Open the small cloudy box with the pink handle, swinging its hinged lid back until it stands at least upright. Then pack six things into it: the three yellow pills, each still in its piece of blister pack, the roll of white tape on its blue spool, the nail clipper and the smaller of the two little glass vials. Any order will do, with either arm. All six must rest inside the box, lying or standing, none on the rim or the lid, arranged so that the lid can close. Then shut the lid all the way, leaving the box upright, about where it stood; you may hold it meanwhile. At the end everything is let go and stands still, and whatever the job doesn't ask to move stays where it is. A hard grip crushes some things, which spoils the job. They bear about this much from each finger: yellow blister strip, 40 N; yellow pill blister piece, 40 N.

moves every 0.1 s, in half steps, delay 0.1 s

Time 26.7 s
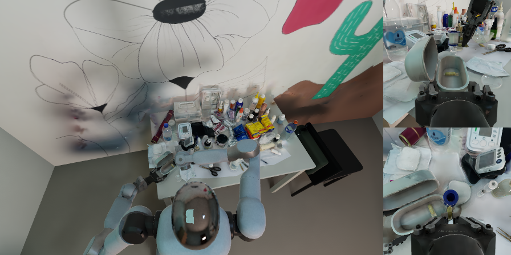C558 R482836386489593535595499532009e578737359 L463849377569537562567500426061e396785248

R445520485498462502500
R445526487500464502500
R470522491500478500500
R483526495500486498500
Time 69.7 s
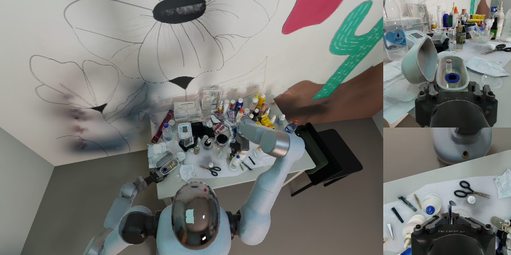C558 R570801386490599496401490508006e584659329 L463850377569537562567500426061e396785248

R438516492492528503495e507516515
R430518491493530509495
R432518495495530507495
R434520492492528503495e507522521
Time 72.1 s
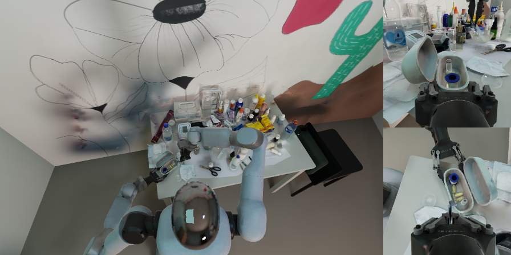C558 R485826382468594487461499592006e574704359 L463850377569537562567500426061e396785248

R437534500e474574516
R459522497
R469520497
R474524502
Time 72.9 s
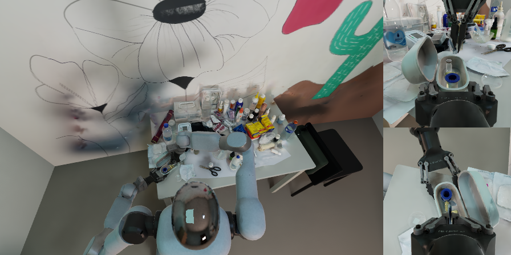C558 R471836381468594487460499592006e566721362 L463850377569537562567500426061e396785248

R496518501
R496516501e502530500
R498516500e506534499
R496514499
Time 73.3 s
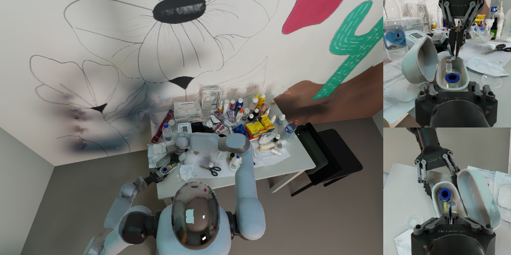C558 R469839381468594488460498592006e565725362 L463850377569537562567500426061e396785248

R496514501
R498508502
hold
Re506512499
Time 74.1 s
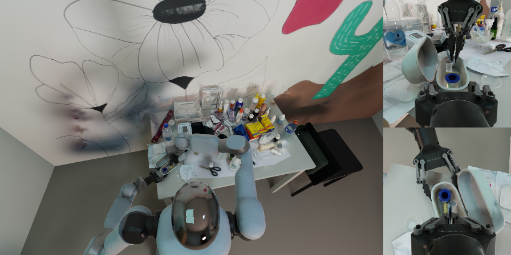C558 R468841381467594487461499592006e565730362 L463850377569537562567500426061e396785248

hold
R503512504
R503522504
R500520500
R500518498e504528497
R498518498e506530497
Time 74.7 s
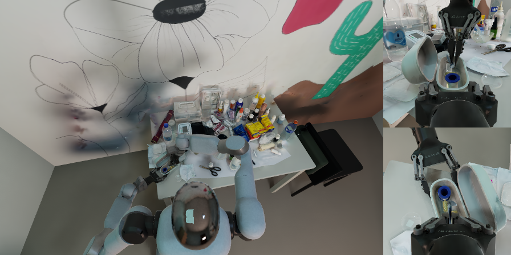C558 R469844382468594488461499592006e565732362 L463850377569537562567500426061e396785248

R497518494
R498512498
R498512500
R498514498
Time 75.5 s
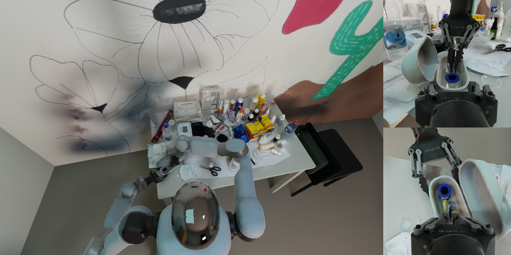C558 R469849382467594487461499592010e566739361 L463850377569537562567500426061e396785248

hold
hold
hold
hold
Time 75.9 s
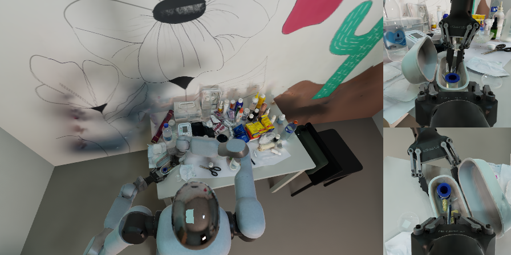C558 R469849382467594488461499592013e567740360 L463850377569537562567500426061e396785248

hold
hold
R500480500
R500462500
R496426503497502507540
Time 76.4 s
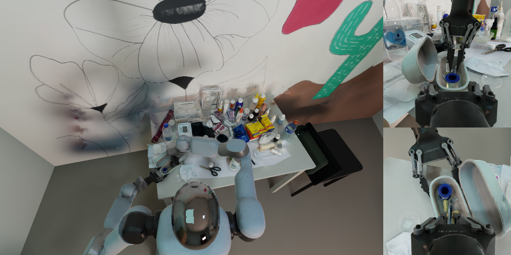C558 R469848381467594488461499592013e568739360 L463850377569537562567500426061e396785248

R493404505494506515540
R484402525491510522540e550490496
R474410537490512526540e538506494
R465452548492510524540
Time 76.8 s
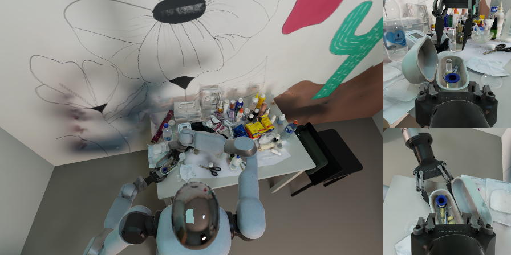C558 R466830384456589485466499594059e574735360 L463850377569537562567500426061e396785248

R466490550493508517530
R479508530495506507514
R487522518
R488530514498500502500
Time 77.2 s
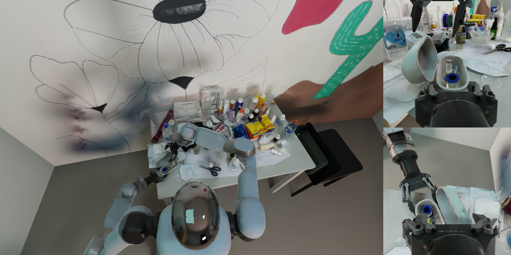C558 R461827392447583484471499596094e573739360 L463850377569537562567500426061e396785248

R490534512e483538495
R495528509498502502500e489534494
R492520503
R496518501
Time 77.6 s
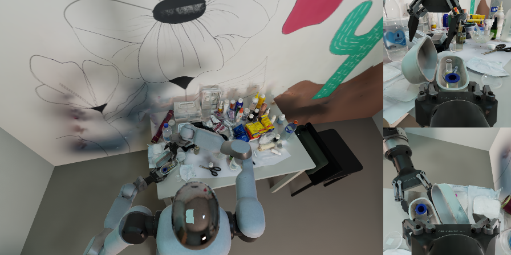C558 R460833394446582484471499596095e570744359 L463850377569537562567500426061e396785248

R498516500
R500516500
R500516500
R500518500
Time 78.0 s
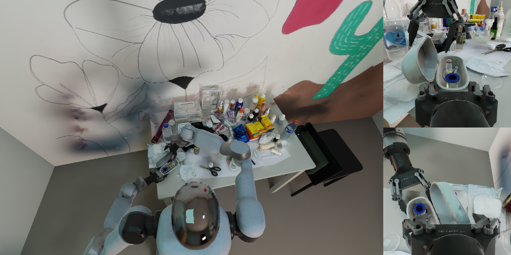C558 R459836394445582484471500596095e569746359 L463850377569537562567500426061e396785248

R500514500e497520494
R500508500e499516496
R497500496
hold
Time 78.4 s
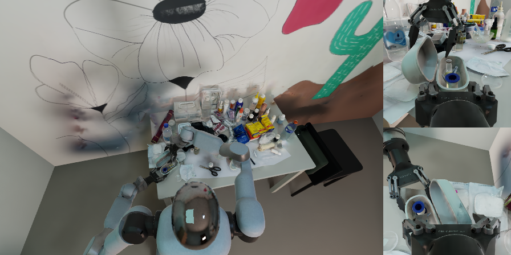C558 R459838394445582484471499596095e569748358 L463850377569537562567500426061e396785248

hold
R514490486
R527482469
R536470460
R539462453
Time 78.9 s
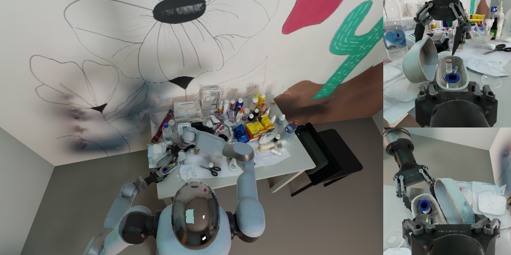C558 R463836391445582484472499596095e575748358 L463850377569537562567500426061e396785248

R546474444
R545486442
R528494461
R523504468
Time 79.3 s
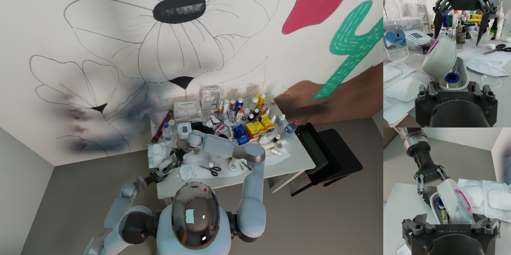C558 R471831382445582484472500596095e587745355 L463850377569537562567500426061e396785248

R524510472
R527516469
R519514477
R513514482
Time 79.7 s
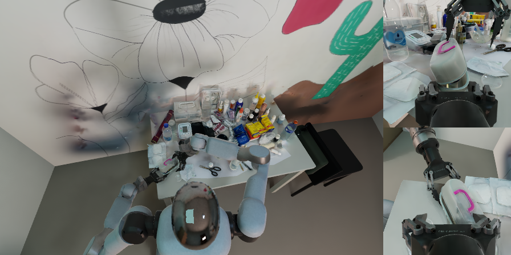C558 R475833377445582484471499596095e593746353 L463850377569537562567500426061e396785248

R512514486
R512516488
R511514490
R507510493
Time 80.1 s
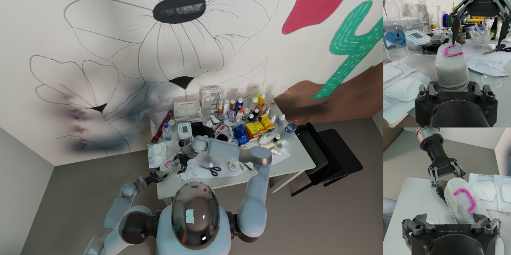C558 R477835374445582484471500596095e595746352 L463850377569537562567500426061e396785248

R507510491e502490502
R507512491e502488502
R509512492
R507508495
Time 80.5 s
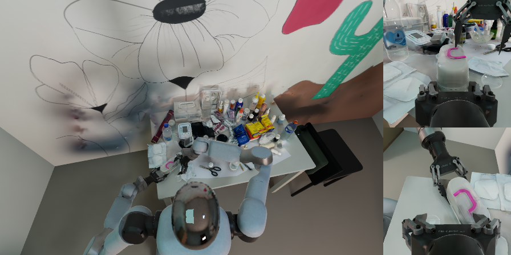C558 R478836373445582484471499596095e596746352 L463850377569537562567500426061e396785248

R507508495
R506508497
R506506497
R506506497
R506506497
R506506497
R506506497
R506490497 L500500500500500500526
R506472497 L500500500500500500526
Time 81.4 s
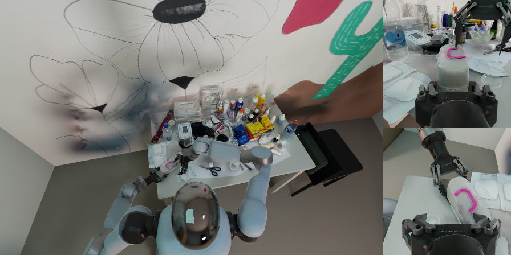C558 R478836373445582484471499596095e596745352 L463850377569537562567500426062e396785248

R507446495 L492492491500500500521
R507426495 L483484484500500500507
R502442498 L488486488
R513440490 L478466477
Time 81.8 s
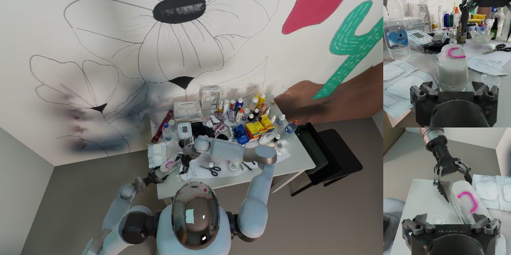C558 R481828371446582484471500596095e600740351 L460848376568537563568500426085e395783245

R525426478e537448488 L463448461
R531416479e544440485 L454426457
R531426479 L461410458
R520458485 L477426469
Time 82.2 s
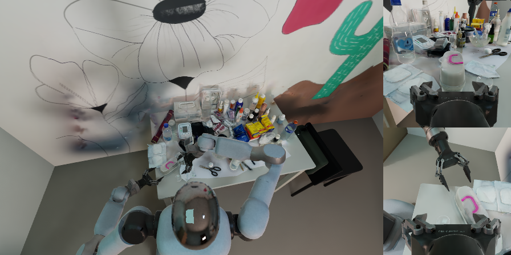C558 R486815367446582484472500596095e606732349 L452838369568537563568500427085e390774239

R503480495 L491454483
R496492501e495476505 L498472488
R496494503e493470505 L497478492
R497496505 L499482492
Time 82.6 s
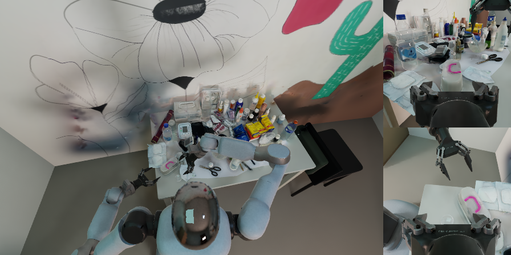C558 R488812365445582483471500596095e609728348 L449829366568537563568500426085e388767234

R496498501 L499482494
L499484494
Re493470505 L499484494
Re491466506 L499484492
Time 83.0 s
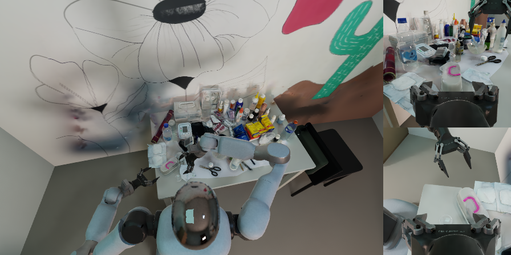C558 R487811366445582484471500596095e608727348 L448826365568537563568500426085e388766233

R503500504 L501490494
L502496498
L504498497
L504498497
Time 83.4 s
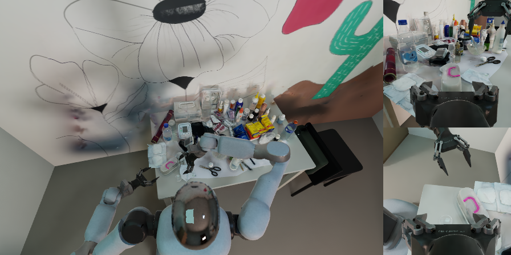C558 R487811366445582484471500596095e607724349 L448824364568537563568500426085e387765232

hold
hold
hold
hold
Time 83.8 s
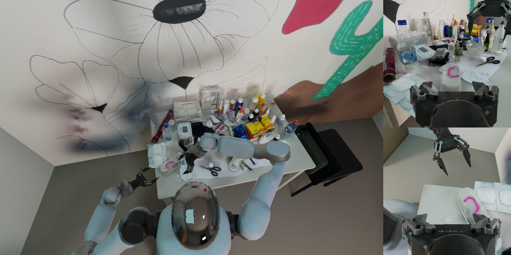C558 R487811366445582484471500596095e607723349 L448824364569537563567500426085e387765232

hold
hold
hold
hold
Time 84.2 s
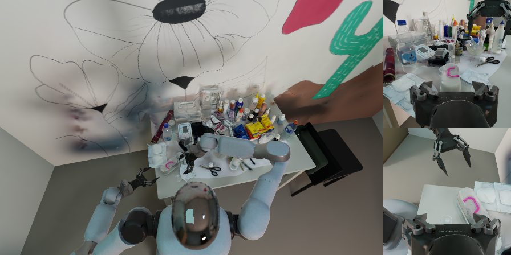C558 R487811366445582484471500596095e607723349 L448824364569537563567500426085e387765232

hold
hold
hold
hold
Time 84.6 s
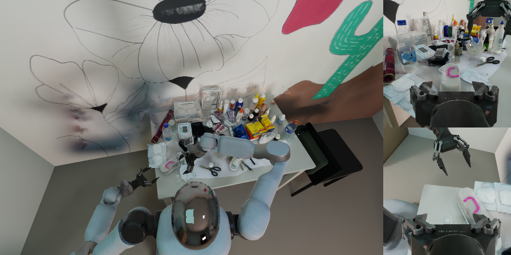C558 R487811366445582484471500596095e607723349 L448824364569537563567500426085e387765232

hold
hold
hold
hold
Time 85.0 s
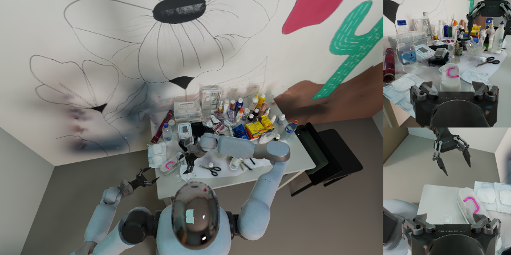C558 R487811366445582484471500596095e607723349 L448824364569537563567500426085e387765232

done
